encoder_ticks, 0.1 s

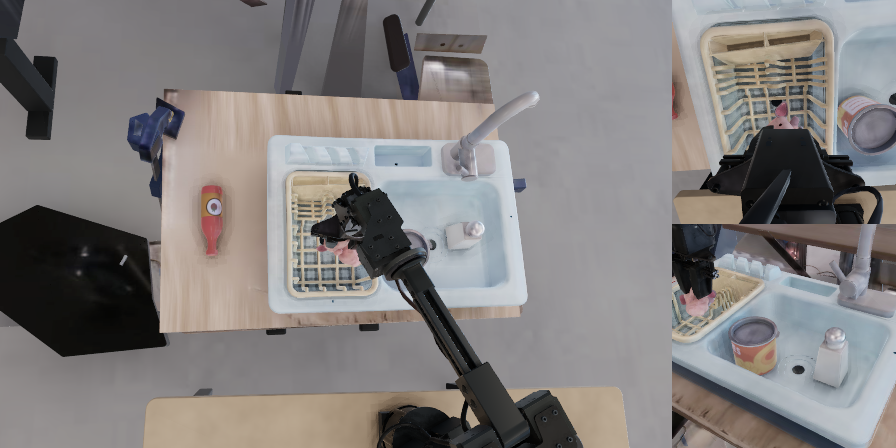R joints 24 4 12 -1 74 27, 280 125 90, -1 0 -100, -4 -100 0, 20. Camera 141 255 759, 23 -17 -96, -1 -98 18
2325,2094,2190,2042,2885,2355,20

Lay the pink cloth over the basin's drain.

2267,2068,2165,2043,2928,2382,13
